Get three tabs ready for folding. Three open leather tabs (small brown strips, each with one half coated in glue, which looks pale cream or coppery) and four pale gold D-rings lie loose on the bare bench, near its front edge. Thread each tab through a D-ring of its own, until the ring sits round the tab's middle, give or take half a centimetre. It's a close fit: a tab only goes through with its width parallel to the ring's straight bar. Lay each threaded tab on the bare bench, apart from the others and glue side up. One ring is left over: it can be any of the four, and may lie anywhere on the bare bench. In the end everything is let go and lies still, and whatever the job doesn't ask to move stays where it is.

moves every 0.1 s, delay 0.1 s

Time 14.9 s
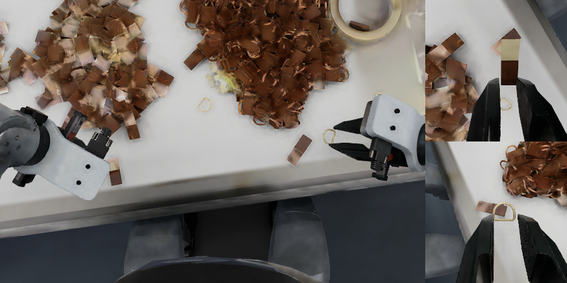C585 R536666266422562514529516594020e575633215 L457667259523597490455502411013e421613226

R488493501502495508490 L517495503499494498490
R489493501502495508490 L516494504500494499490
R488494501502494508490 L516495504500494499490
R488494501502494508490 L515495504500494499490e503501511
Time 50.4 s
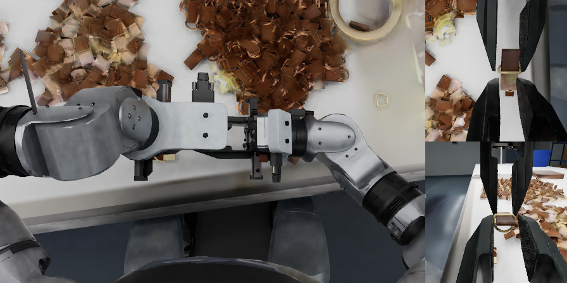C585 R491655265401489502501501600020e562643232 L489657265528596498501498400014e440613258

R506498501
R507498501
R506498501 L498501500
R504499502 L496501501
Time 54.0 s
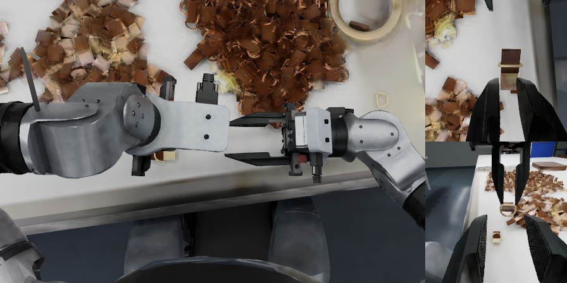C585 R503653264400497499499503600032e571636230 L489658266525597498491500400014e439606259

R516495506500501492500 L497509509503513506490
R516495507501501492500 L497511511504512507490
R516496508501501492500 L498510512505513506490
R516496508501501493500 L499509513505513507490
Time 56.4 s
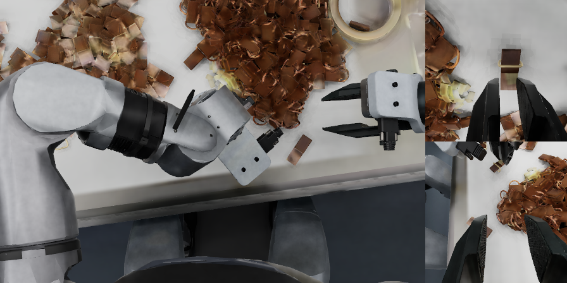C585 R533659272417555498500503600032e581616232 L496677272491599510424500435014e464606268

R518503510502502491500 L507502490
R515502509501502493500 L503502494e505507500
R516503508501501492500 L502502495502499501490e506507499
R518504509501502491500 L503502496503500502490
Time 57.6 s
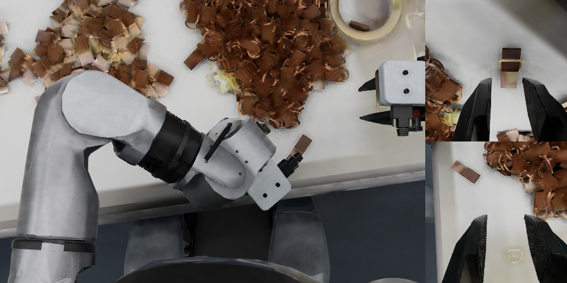C585 R548666277438578498500502600032e580614235 L502679265489599512425499434028e472612268

R518508509501502490500 L496492504
R518507509501502490500 L495489504
R517508509502502490500 L496490503500504501500
R516509509502502490500 L498492501499508501500
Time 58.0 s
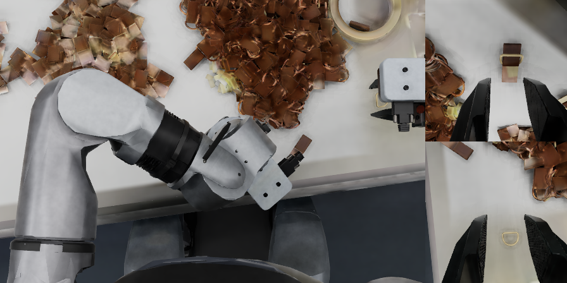C585 R552670278446584498500502600032e580615236 L502676265489599513425500434028e472610268

R515509509502502490500 L499493500499510501500
R513508508502502492500 L502492499498514501500
R510507508502502493500 L505490500498517501500
R508505507502502495500 L506491500498516501500
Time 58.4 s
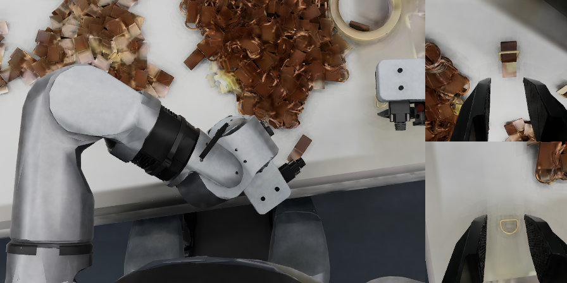C585 R555674278454589498499502600032e579615238 L503674265491599511418498443028e471607268

R506501507502502496500 L508493501498516501500
R505498506502502498500 L510493502498516500500
R504496506 L510494502499515500500
R504496506 L511495502499516500500
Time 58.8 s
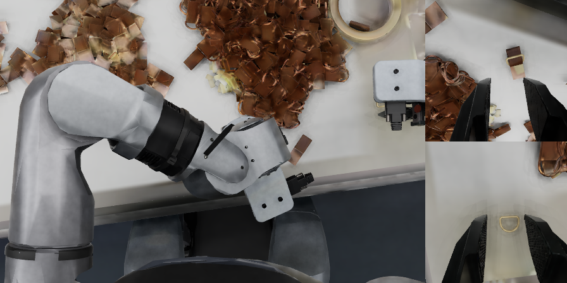C585 R556676278457590498500503600032e579616238 L507671263493599509408497460028e473603268

R504496506 L512495503499517500500
R504496506 L511496504499515501500
R503496506 L511497504498516501500
R503496505 L513497504498517500500
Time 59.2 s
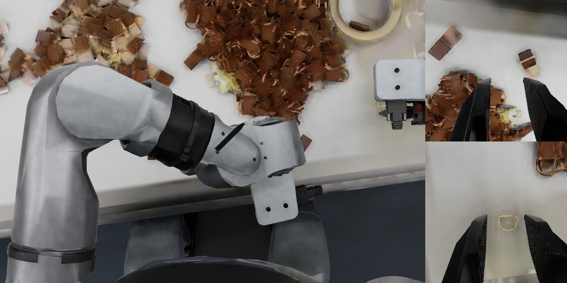C585 R556675279457590499501502600032e579616238 L512670263494600506402496481028e475601268

R502498503 L512496505499515500500
L512497504499515500500
L514497504498516500500e507503499
L512497505498515500500e506503499
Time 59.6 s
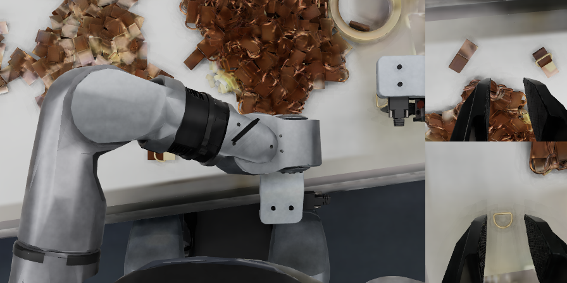C585 R556675280457590500501501600032e579616238 L516670263496600505400496498028e478602267

L512498506498514499500
L511499505498514500500
L512500504498514500500
L507499504499509500500
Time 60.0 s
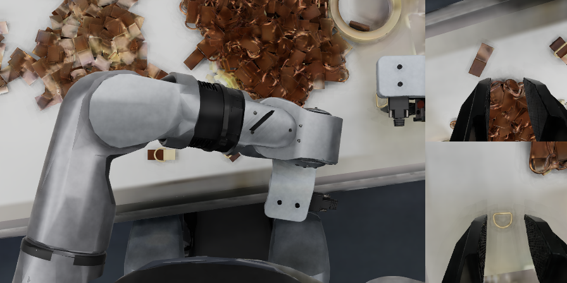C585 R556675280457590500501501600032e579616238 L522670263497600502402496518028e481604266

L506500505499508500500
L506500504498509500500
L507501504498510500500
L506500505498509500500
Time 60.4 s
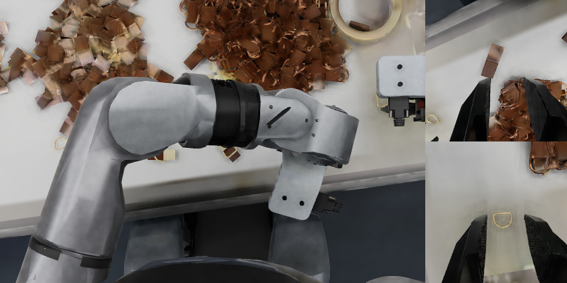C585 R556675280457590500501501600032e579616238 L524670263497600501404497528028e484605265

L505500505499507500500
L504501505499506500500
L503502505499506499500
L503502505498506499500
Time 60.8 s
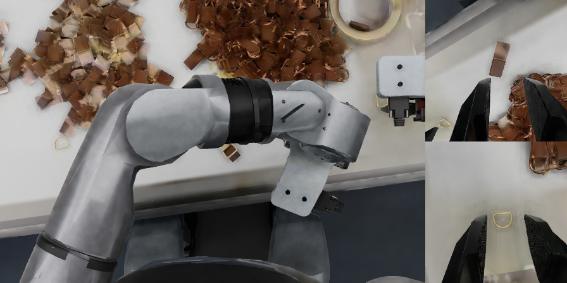C585 R556675280457590500501501600032e579616238 L527671264496600500407497537028e487606264

L502502505499506500500
L502503505499506500500
L501503505499506500500
L501502506499506500500
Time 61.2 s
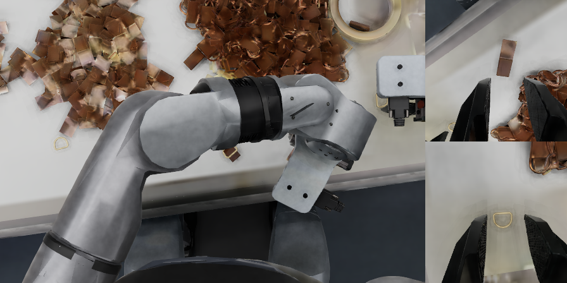C585 R556675280457590500501501600032e579616238 L529672264497600499410498544028e490608263

L500501505499504501500
L499502506499504501500
L498503506499504500500
L498504507499505500500
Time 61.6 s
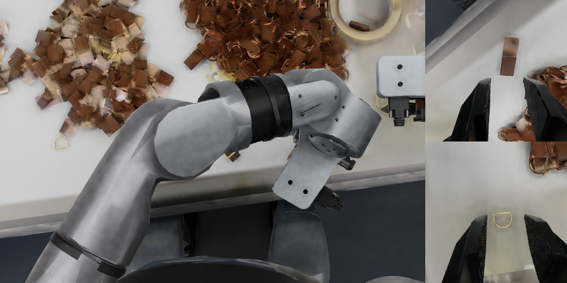C585 R556675280457590500501501600032e579616238 L530673265497600498413499550028e492609261

L498504506499505500500
L498502505500503501500
L496499506
L497499505
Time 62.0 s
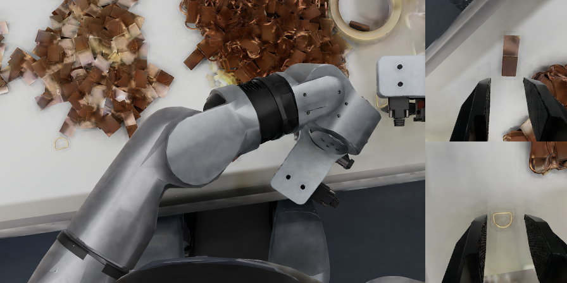C585 R556675280457590500501501600032e579616238 L530674265497600497416499554028e494611259

L497499504
L497499505
L498498503
L499498502
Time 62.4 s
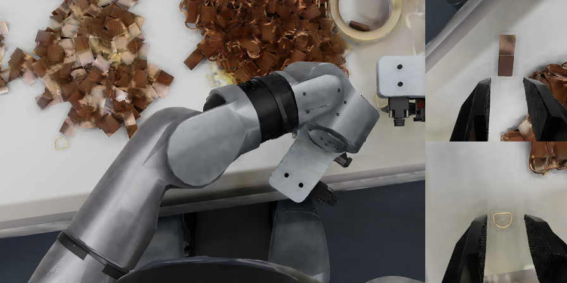C585 R556675280457590500501501600032e579616238 L529675266496600497416498555028e494611259

hold
hold
hold
hold
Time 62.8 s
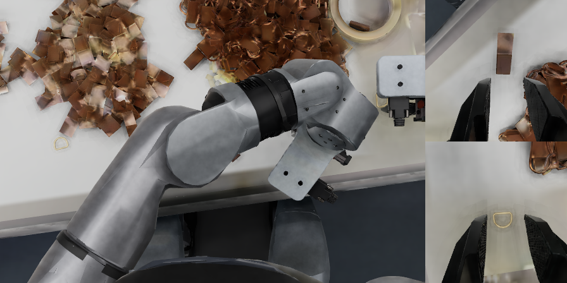C585 R556675280457590500501501600032e578616238 L529674266496600497416498554028e494611259

R501504499500498500500 L501506499500501500496
R502509499500496500500 L501512498500502500500
R501509499499496500500 L500511501
R500510498499496500500 L498511502
R499511498499496500500 L499513502500501500500
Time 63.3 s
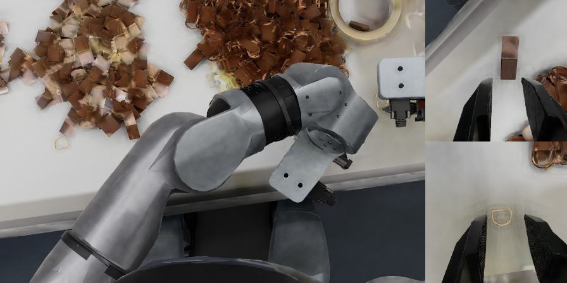C585 R557677280458591499498500600032e578617239 L530677265497600497417499556025e495613258

R498510497500497500500 L499513500
R499509496 L498510501
R498505497 L497506502
R498503497 L498504500
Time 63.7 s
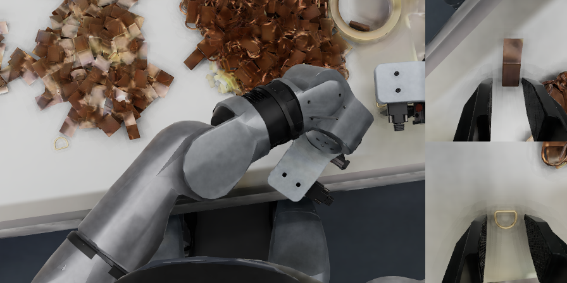C585 R557679280458591498495500600032e577619239 L530680265497600496418500557025e497615257

R498503497499499500468 L499503500501500501475
R498503497499499500468 L499502500501500501475
R499503498499500500481 L499502500500500500487
R499503498499500500481 L499502499500500500487
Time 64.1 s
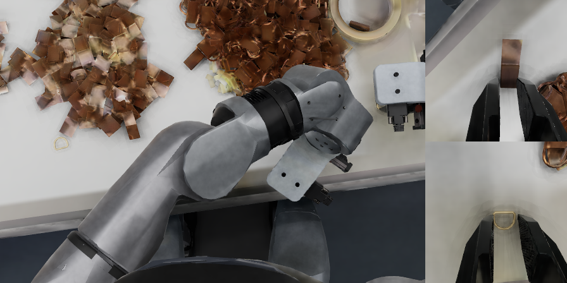C585 R557679279457590498495500600020e577619239 L530680265497600497418499557014e497615256

R499503498499500500481 L499502499500500501487
R500501498 L499499499
R500498499 L498497500
R499493499498500503490 L495492499499495499490
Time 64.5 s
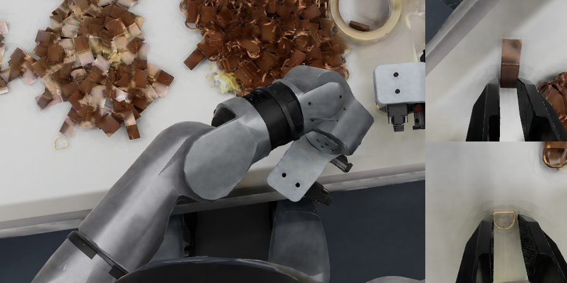C585 R557679279458591498495500600020e577619239 L529680265496600497418499557014e495614258

R499488499498499506490 L494487499499490499490
R499488501499500506490 L497489496498492499490
R495485503501500507490 L499491492497492498490
R491483502500499508490 L495490496498488498490
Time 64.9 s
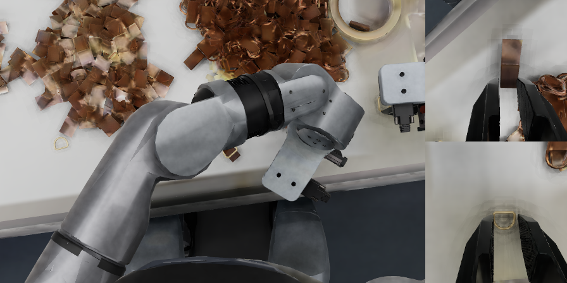C585 R557678278454589495494503600020e577619239 L527678266497600496413499549014e490612262

R489482502500499509490 L493488497498485498490
R486483501500499510490 L494489495497486498490
R485483501500499510490 L494490495497487498490
R484484500500499509490 L494490496498487498490
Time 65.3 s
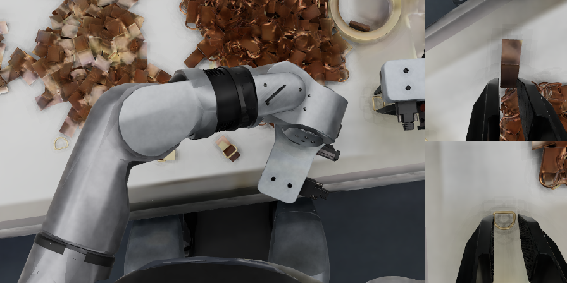C585 R554674278446584493493504600020e578618239 L523675266499600493406501533014e484609265

R487487499500499507490 L496491497499490498490e484500505
R487489498500500507490 L496491497498490498490e484502504
R486489498499500508490 L495491498498489498490
R484488499499500509490 L493491499499488498490
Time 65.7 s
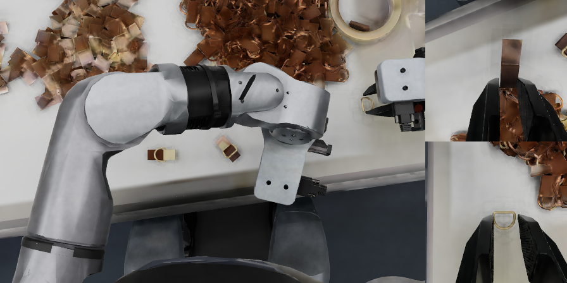C585 R549670276439579491492504600020e578618239 L519672265501600491402503518014e477609267

R487488500500500508490 L495492497499490498490
R485489499500500508490 L495493496498489498490
R484490498499499509490 L495492496497488498490
R483489498499500509490 L493492497497487497490
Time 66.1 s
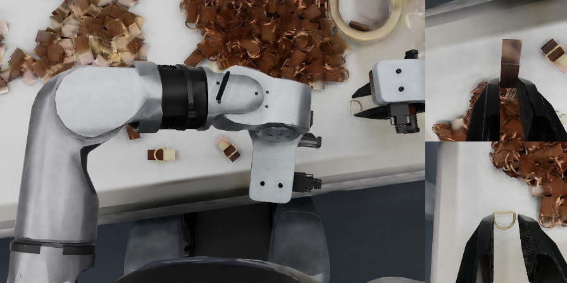C585 R544668275433573490491505599020e578618238 L516671265503600491400503503014e471608268

R486490499499500508490e501496502 L495493497498490497490
R484490498499500508490e501496502 L495493496498490497490
R484491498499499508490 L495492497498489497490
R482491497499499509490 L493492497498487497490
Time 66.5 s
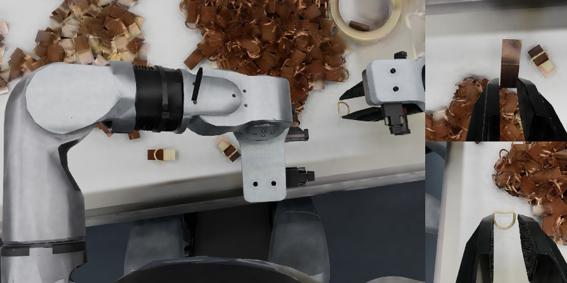C585 R539666274427567488490506599020e578618238 L512669265506599489401504489014e466607268

R485492498500499508490 L496493497498489498490
R484492497499499508490 L496493497498490498490
R483492497499499508490 L495493498498489497490
R482491497499499509490 L492492498498487497490
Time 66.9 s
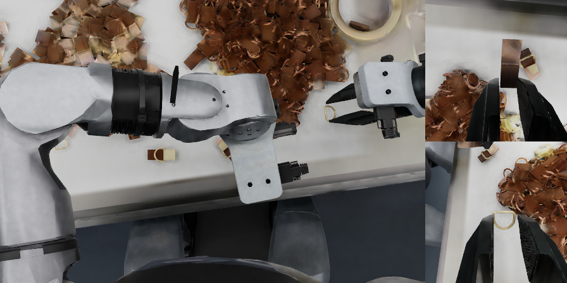C585 R535664273423562487489507599020e578618238 L509668265507599489403505477014e462606268

R484492497499499508490 L495493497498490497490
R484491498499500508490 L495493497498490497490e487504497
R483491498499500509490 L494493498498489497490e486505497
R481491498499499510490 L493492499499487498490
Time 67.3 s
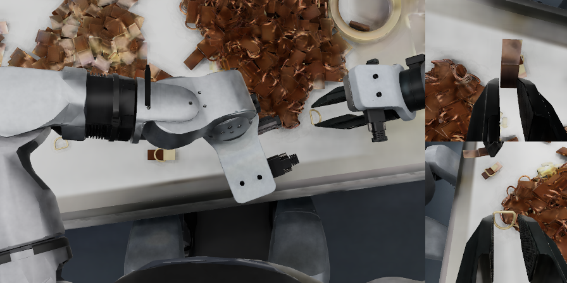C585 R530663272418556485488508599020e578619238 L505667264511599487408506462014e457606267

R484491499500499508490 L495492500500490498490
R485491499500499508490 L495493499499490498490
R484491497499499509490 L494493499499489497490
R482491497499500510490 L492493499499488497490
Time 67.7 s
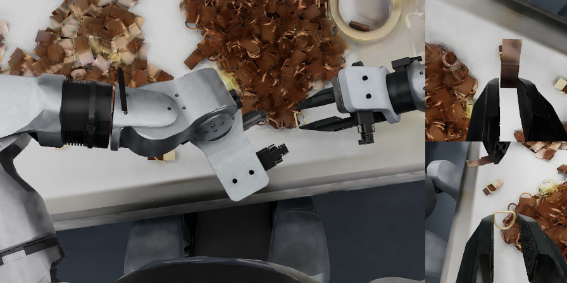C585 R525661271414548484486509599020e577621238 L501665264514598488415505448014e452606266

R484491498500500508490 L494494499499490498490
R484490498500499508490 L494494499499490498490
R483490498500499509490 L494493499499489497490
R482491497499499510490 L492493499499487497490
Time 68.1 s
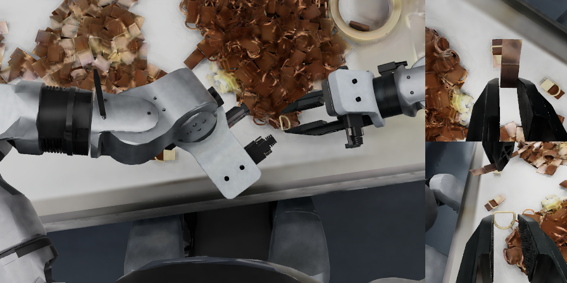C585 R520660270411541483486509599020e576623238 L498664264516598488422505437014e448606264

R485492498499499508490 L494494499499490498490
R484491498500499508490 L494494500499490498490
R483491497500499509490 L493494500499489498490
R481491496499499510490 L491494500499488497490
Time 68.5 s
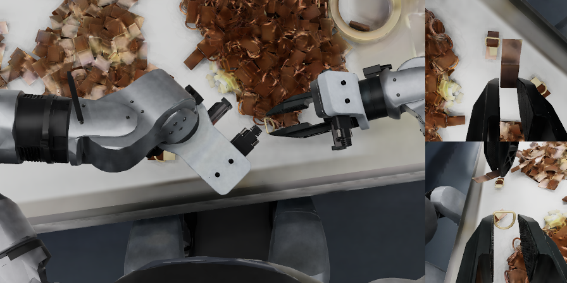C585 R515659269408534482485509598020e575626239 L495663264519598489432505427014e444605262

R485492496499499509490 L494494500499490498490
R485493496499498508490 L494494500499490498490
R484493496499498509490 L493494500499489498490
R482492496499499509490 L490494500499487498490
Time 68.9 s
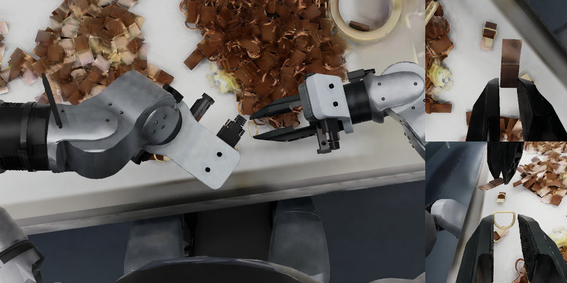C585 R509657267405524481482509598020e573629239 L491662264521597490445503417014e439605259

R486493497499499508490 L493495500500490498490
R485493496499499508490 L493495500500490498490
R483493496499498509490 L492495500500489498490
R483493496499499509490 L490495500499488498490
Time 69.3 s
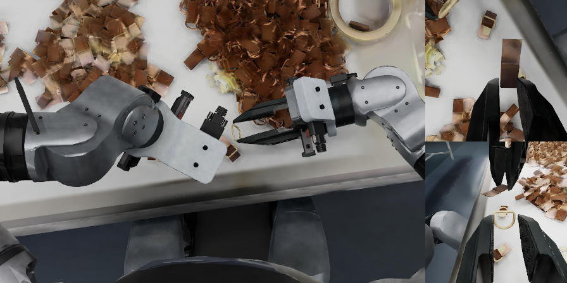C585 R504656266403516480481509598020e570632239 L487661263524597492458503409014e435605256

R486494497499499508490 L493495500499490498490
R487494496499499508490 L494495500500491498490
R487494497499499508490 L494495501500491498490
R487494496499499508490 L493496501500491499490
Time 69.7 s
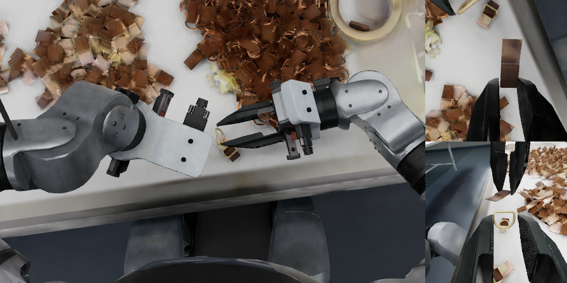C585 R500656265403510479480509598020e568634240 L484660263526596493468502405014e433604253

R487494497499499507490 L494496501500492499490
R488494497499499506490 L494496500500492499490
R489495497499499506490 L494497500500493499490
R490495497500499506490 L495497500500494499490
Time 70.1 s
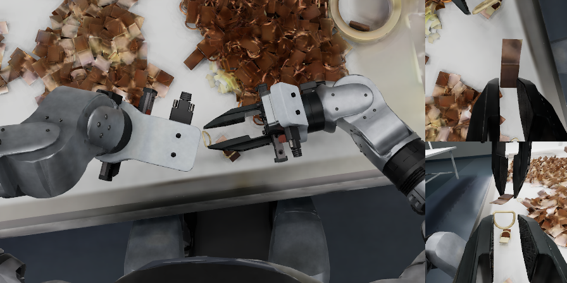C585 R496655264402503479479510597020e565637240 L481659263527596495479501402014e430604250

R491495497500499506490 L496497501500494499490
R492495497500499505490 L496497501500494499490
R493496497499498504490 L496498501500495499490
R493496497499498504490 L496498501500496499490
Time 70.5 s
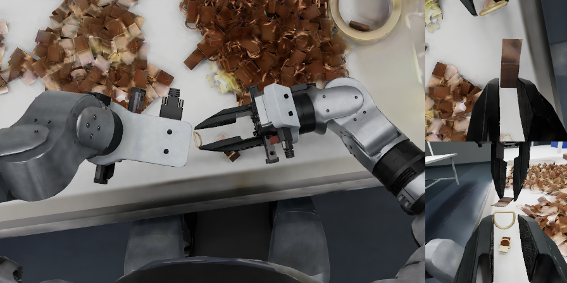C585 R494655264402499479479509597020e563639240 L479658263528596496486500401014e429603248

R493496497500498504490 L497498501500496499490
R492494497500499505490 L498497501500496499490
R492495497500499505490 L497497501500496499490
R494495497500499504490 L497498501501496499490
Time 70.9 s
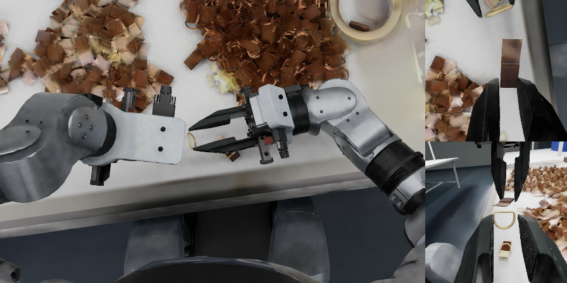C585 R492655264402496479479509597020e562640240 L478658263528596497491499400014e428603246

R494496497500498504490 L498499501501496499490
R493496497500498504490 L499498500500496499490
R493496497500498505490 L498498500500496499490
R493496497500498505490 L497498501500495499490
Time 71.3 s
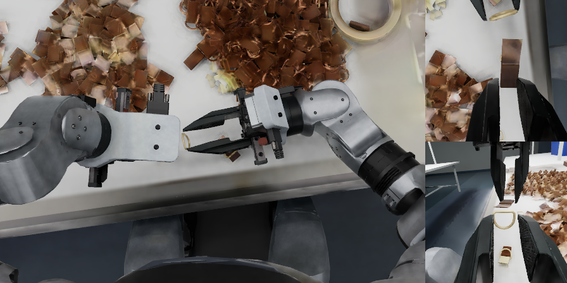C585 R490655264403493479478510597020e560641240 L477658263529596498496499400014e427602245

R493496497500498505490 L498499501500496500490
R495496497500499503490
R497495498
R498495497
